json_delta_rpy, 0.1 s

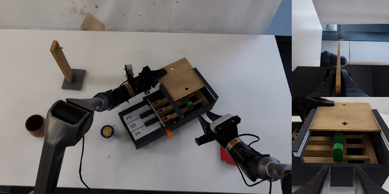R 314 -182 123, 81 48 -35, 51 -86 0, 28. L 488 -38 120, 54 -84 0, 0 0 100, 4. Camera -7 6 875, 46 2 -89, 3 -100 0

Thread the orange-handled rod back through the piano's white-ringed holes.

{"right": {"grip": 0.29}, "left": {"position": {"x": -0.2, "y": -0.3, "z": -1.1}, "rotation": {"roll": 0.0, "pitch": 0.0, "yaw": -0.9}, "grip": 0.00}}
